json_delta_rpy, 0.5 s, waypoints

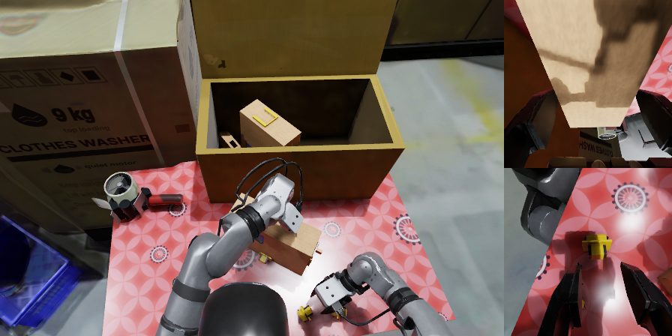R 149 -167 51, -31 54 -78, 87 49 -1, 40. L 335 -11 177, 11 23 -97, -87 50 2, 79. Camera 3 0 899, 55 1 -83, 0 -100 0

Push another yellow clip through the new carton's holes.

{"right": {"position": {"x": -0.1, "y": 0.0, "z": 0.0}, "rotation": {"roll": 0.0, "pitch": 0.1, "yaw": 0.0}, "grip": 0.49}, "left": {"position": {"x": 7.0, "y": 10.3, "z": -13.6}, "rotation": {"roll": 0.2, "pitch": -0.8, "yaw": 1.4}, "grip": 1.00}}
